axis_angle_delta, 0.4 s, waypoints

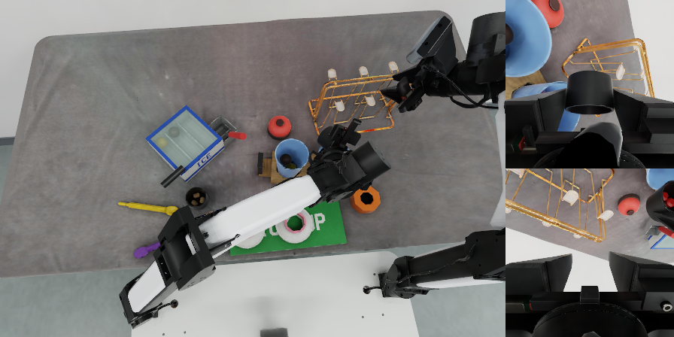R 393 -280 263, 50 44 -75, -65 76 1, 44. L 323 -167 158, 75 -20 -63, 52 -40 75, 54. Camera 35 33 796, 35 -2 -94, -8 -100 -1

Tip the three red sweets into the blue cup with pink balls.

right position: 0.0 0.0 0.0; rotation: -0.56 -0.79 -0.25 0.1; gripper: 4.5
left position: -0.3 -0.6 0.7; rotation: 0.43 -0.90 0.02 26.7; gripper: 3.8
